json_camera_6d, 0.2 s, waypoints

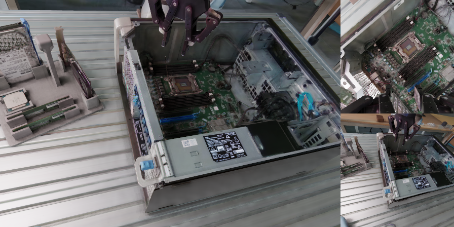R 11 -143 463, -17 53 83, 90 43 -10, 38. Camera 497, 18 -58 -80
{"arm": {"position": [0.011, -0.143, 0.463], "rotation": [0.412, -0.729, 0.548, 0.896, 0.434, -0.097], "gripper": 0.038}}

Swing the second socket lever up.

{"arm": {"position": [0.024, -0.132, 0.491], "rotation": [0.775, -0.433, 0.461, 0.609, 0.707, -0.360], "gripper": 0.014}}
